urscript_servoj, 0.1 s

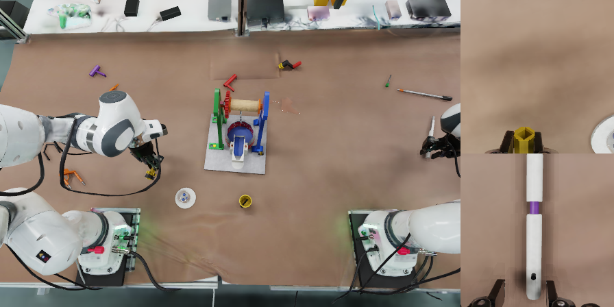R joints 4 6 -41 -157 10 159 -22, 288 -764 27, -5 3 -100, -41 -91 -1, 39. L joints -37 -9 6 -163 -15 140 2, 233 351 76, -28 -2 -96, -33 -94 12, 18. Camera -10 28 930, 33 2 -94, 0 -100 -3
servoj([0.0653, 0.1102, -0.7091, -2.7371, 0.1822, 2.7768, -0.3866]) # right
rq_move(137) # right
servoj([-0.6471, -0.1598, 0.1101, -2.8471, -0.2685, 2.4371, 0.0326]) # left
rq_move(202) # left

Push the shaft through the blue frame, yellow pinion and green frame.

servoj([0.0614, 0.1310, -0.7053, -2.7323, 0.2035, 2.8054, -0.4143]) # right
rq_move(136) # right
rq_move(255) # left
